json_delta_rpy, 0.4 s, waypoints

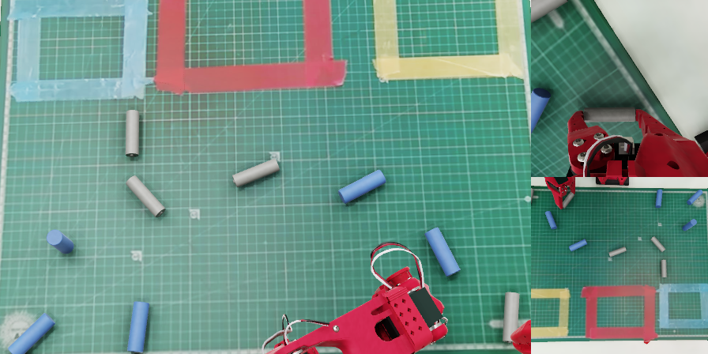R 73 -125 16, 1 0 -100, -83 55 -1, 49. Camera -10 1 871, 26 1 -96, 0 -100 -1

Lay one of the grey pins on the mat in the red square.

{"arm": {"position": {"x": 13.6, "y": 8.2, "z": 13.5}, "rotation": {"roll": -0.2, "pitch": -0.1, "yaw": 6.8}, "grip": 0.34}}
